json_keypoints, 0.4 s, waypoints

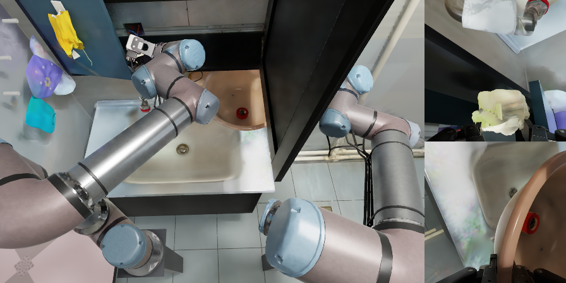R 458 -203 249, 34 50 -80, 25 77 59, 16. L 576 288 386, 53 68 -50, -78 62 0, 50. Camera -98 32 1008, 48 1 -88, -2 -100 -2
{"right": {"points": [417.4, -262.6, 344.4, 453.6, -216.4, 238.3, 462.6, -189.0, 259.2]}, "left": {"points": [511.9, 206.4, 446.7, 548.7, 309.5, 386.4, 603.4, 266.1, 386.0]}}

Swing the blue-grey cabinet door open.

{"right": {"points": [417.0, -262.0, 344.7, 455.5, -210.7, 242.8, 460.7, -195.3, 254.5]}, "left": {"points": [465.7, 220.4, 450.0, 531.0, 299.8, 386.3, 551.1, 277.4, 386.1]}}
